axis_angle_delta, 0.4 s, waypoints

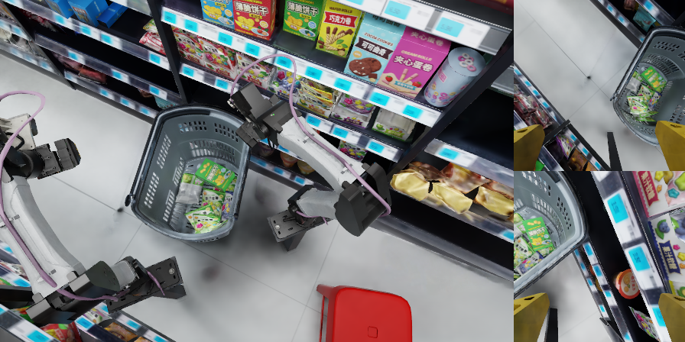R 266 -224 65, 55 -20 -81, 26 -88 39, 94. L 275 294 203, 51 2 -86, -1 -100 -2, 94. Camera -185 -23 865, 36 -15 -92, -39 -92 0

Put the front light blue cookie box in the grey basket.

right position: -3.7 -6.5 10.4; rotation: 0.13 -0.83 -0.55 33.5; gripper: 9.4
left position: 0.0 0.0 0.0
